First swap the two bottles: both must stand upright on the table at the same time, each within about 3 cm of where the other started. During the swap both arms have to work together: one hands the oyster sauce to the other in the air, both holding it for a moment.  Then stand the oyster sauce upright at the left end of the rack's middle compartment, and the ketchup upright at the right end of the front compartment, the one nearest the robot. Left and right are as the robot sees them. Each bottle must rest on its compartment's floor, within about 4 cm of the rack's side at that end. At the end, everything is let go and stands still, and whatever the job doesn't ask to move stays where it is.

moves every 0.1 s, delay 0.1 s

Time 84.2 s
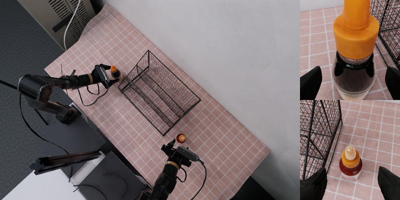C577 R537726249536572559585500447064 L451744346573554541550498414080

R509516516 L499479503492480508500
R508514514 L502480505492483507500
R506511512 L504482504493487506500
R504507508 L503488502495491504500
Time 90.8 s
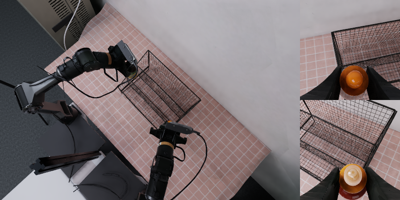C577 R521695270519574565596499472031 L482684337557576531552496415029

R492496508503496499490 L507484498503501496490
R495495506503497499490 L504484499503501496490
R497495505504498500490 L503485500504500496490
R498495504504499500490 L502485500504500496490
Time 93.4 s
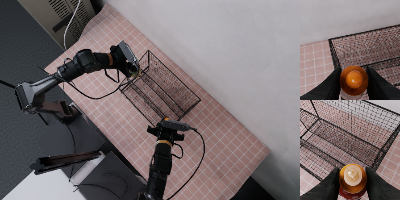C577 R519694273516571568597500477031 L485683336560573532551497414029

R501529499 L501531501
R501533499 L501535500
R501536499 L501537500
R501538499 L502538500
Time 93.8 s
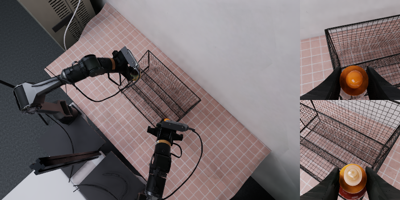C577 R519702273516572568597500477031 L485695336559574532551497414029

R501540499 L502538500501501499490
R501539500 L502536500
R501530500 L502524500
R501528500 L503521500
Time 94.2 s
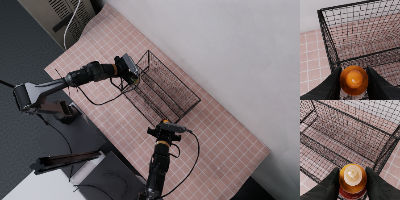C577 R519712273516571569597500477031 L484708336560573532550497414029

R501527499 L503521500
R501528499 L503523500
R501526499497500500490 L502521499
R501523498497500500490 L502517499
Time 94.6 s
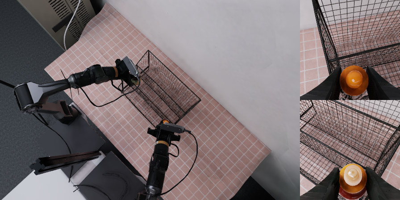C577 R519717273516570569597500477031 L484714337560573533550497414029

R501520498497500500490 L503514499
R500519498497500500490 L503512499
R500518498497500500490 L503512498
R500518498497500500490 L502512498
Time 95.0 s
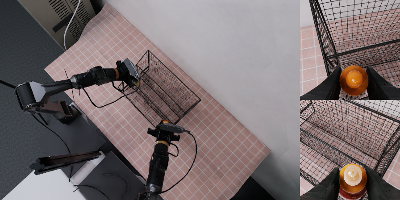C577 R519720273516570569597500477031 L484718337560573533550497414029

R500518498497500500490 L502512498
R500517497496500500490 L502510499
R500515497496500500490 L502507499
R501513498497500500490 L502504499
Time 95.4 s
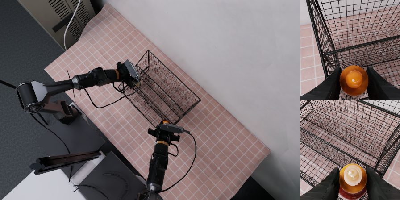C577 R519722273517570569597500476031 L484721337561573533550497413029

R500512498497500500490 L502503499
R500511498497500500490 L501503498
R500511498497500501490 L501503498
R500511498497500500490
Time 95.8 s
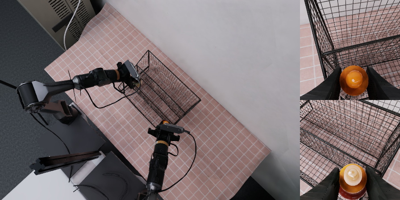C577 R519723273517570569597500476031 L485722336561573532550497414029

R500509498
R499506498
R500503499
R499501499
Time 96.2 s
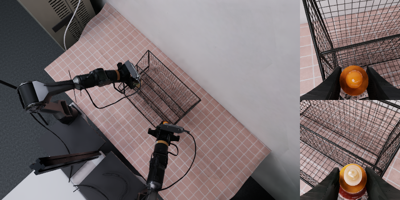C577 R519725272517572567597499476031 L485722336560573532550497414029

hold
hold
hold
hold
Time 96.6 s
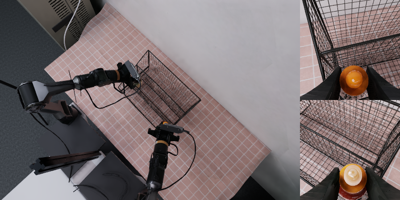C577 R519726272517572567597499476031 L485722336560573532550497413029

R500500500500500500518 L500500500500500500517
R500500500500500500518 L500499500500500500517
R500500500500500500512 L500500500500500500512
L498502499
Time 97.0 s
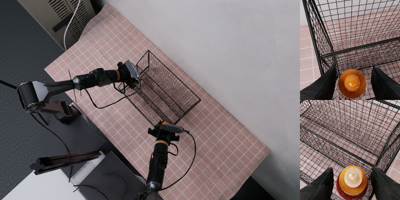C577 R519725273517571568597499476047 L486721337562572533550497413044

R500501498 L497504499
R500501498 L497503499
R500501498 L497503499
R500501498 L497503499
R500501498 L497503499
R499495496 L496496498
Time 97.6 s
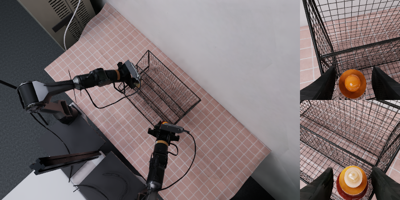C577 R519725273517571568597499476047 L485721336561572533550497413044

R499488495 L494490498
R498477490 L490478495
R496470485500501500500 L487470493
R493466474 L478465488
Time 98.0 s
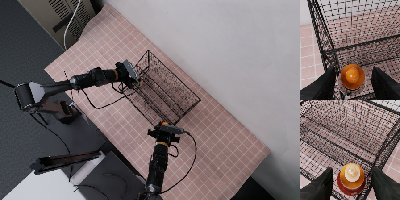C577 R519721271518572568597499476047 L483717335561573532550497414044

R490465466 L470464484
R490470462 L467469481
R490475463499501501500 L468474481
R493486476 L479485488
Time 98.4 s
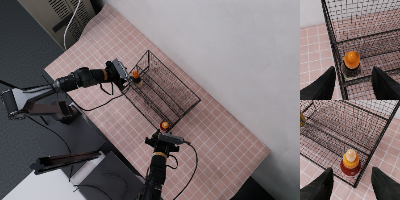C577 R516709260519571568597499475047 L474705330562572533550497413044

R496494488 L489495494
R498499497 L496502498
L499503499
L499503499
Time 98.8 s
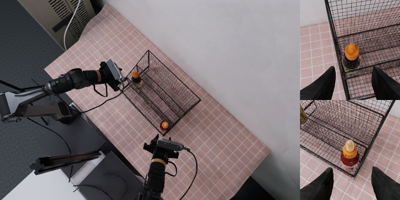C577 R515707256519572567597499474047 L470702328561572533550497413044

L499503500
L500502500
hold
hold
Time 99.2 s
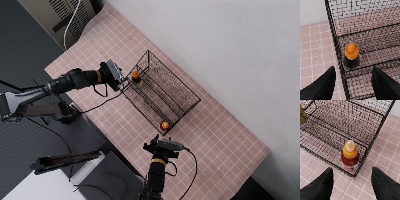C577 R515706256519572567597499474047 L470702328561572533550497413044

hold
hold
hold
hold
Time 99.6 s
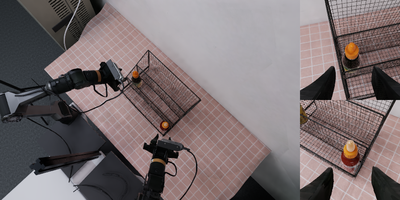C577 R515706256518572567597499474047 L470702328561572533550497413044

hold
hold
hold
hold
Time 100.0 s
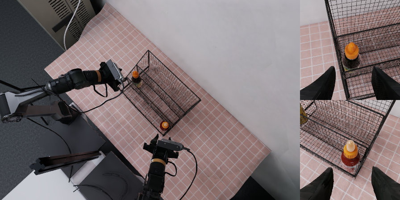C577 R515706256518572567597499474047 L470702328561572533550497413044

hold
hold
hold
hold
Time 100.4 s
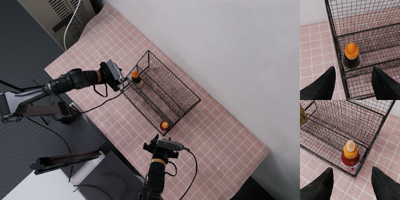C577 R515706256518572567597499474047 L470702328561572533550497413044

done
